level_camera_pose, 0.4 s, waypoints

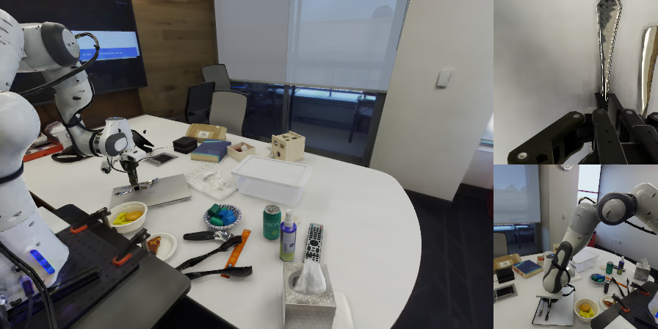R -544 613 972, -2 100 6, -37 -6 93, 10. Camera 649, -1 46 89, 100 2 0
R364653493498600506463494593010

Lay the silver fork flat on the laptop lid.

R364653493499600505462495592003
